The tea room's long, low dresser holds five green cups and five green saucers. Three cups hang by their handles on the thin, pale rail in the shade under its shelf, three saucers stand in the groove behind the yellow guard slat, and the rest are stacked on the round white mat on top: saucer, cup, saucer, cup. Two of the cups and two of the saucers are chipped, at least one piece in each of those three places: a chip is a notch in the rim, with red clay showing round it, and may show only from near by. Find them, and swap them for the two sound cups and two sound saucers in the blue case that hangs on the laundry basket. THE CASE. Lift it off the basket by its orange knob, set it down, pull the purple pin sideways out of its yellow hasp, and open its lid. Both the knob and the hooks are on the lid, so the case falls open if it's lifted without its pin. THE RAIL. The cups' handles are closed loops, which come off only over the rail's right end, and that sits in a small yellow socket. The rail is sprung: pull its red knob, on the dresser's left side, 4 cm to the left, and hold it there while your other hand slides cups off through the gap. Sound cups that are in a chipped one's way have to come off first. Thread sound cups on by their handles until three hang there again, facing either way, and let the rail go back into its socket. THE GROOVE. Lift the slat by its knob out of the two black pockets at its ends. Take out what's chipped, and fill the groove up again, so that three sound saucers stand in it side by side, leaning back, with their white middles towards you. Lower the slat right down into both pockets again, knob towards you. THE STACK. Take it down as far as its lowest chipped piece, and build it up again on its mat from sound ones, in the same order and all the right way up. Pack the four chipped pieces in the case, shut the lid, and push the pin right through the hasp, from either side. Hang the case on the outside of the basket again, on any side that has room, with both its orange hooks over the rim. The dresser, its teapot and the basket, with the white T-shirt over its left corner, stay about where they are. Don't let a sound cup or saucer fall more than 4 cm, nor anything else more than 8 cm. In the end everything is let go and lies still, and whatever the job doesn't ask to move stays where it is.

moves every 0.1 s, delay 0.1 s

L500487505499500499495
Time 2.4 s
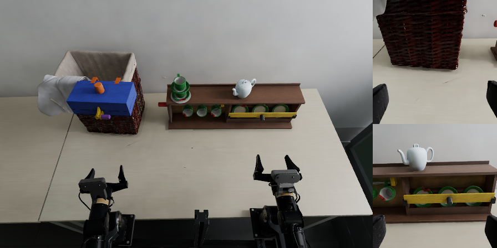C557 R578693340501508600600506498100 L422700333489524596599503511100

L500474510497500499495
L501452520497501498490
L502436529497501498492
L502429536497501497487
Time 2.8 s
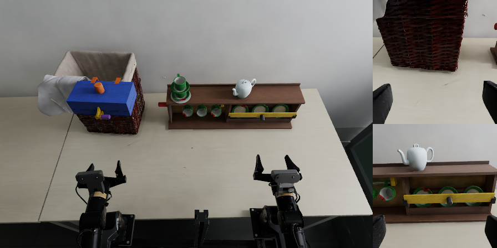C557 R578693340501508600600506498100 L422692337489529595599502511090

L501429539496501497491
L500433541495501497487
L500435542495502496491
L499437544495502496481
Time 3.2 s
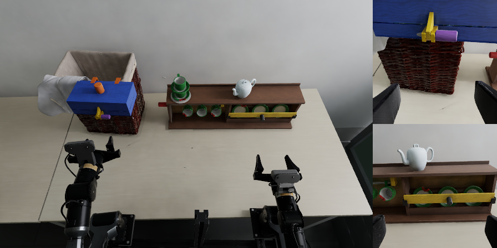C557 R578693340501508600600506498100 L422668350491534594600500510073

L499438545495503496485
L499448547495503497492
L498458548494503499500
L499477546494503500500
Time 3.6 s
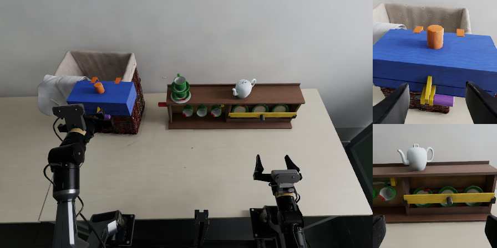C557 R578693340501508600600506498100 L421647365494539592600497507056

L499490544493503501500
L500502535494503502500
L500502524496502502500
L501501513498502502500
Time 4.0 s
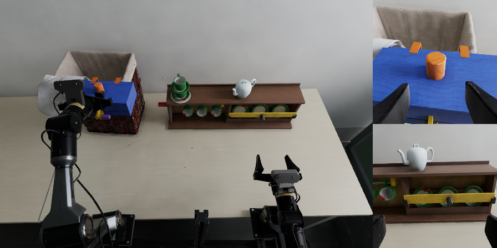C557 R578693340501508600600506498100 L420645379496546589600498506056

L502499506
L502498502
L502498502
L502498502
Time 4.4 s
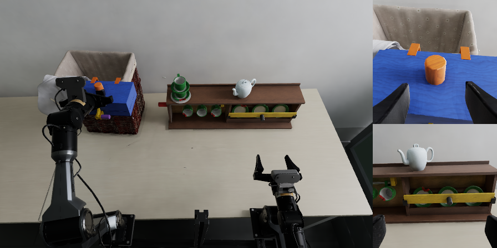C557 R578693340501508600600506498100 L420646381497547588600498505056

L502498502
L501498501
hold
hold
